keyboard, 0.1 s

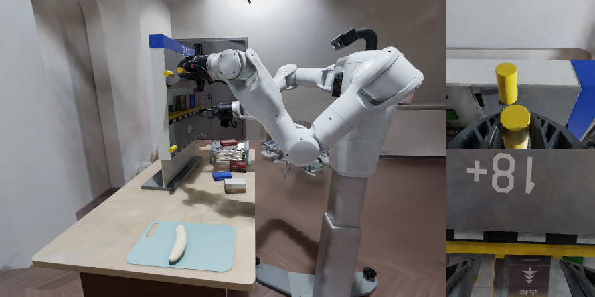R -111 125 1109, -99 11 9, -8 5 -100, 66. L -147 -50 851, -77 0 64, 0 -100 0, 20. Camera 447, 0 27 96, 100 0 0

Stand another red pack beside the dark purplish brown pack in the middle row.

R> d9 f9 w1 q1 l3 L> x4
